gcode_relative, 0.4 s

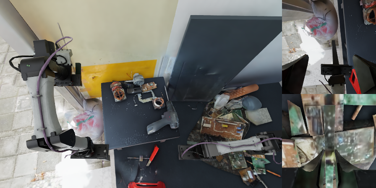R 43 -786 106, -5 -37 -93, -99 11 1, 17. L 269 358 654, 46 2 -89, 2 -100 -1, 87. Camera -92 32 1255, 46 -1 -89, 1 -100 2

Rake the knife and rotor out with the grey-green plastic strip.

T1 G91 G1 X-7.1 Y-8.9 Z-25.2 A-0.3 B-0.1 C-1.2 S0.0
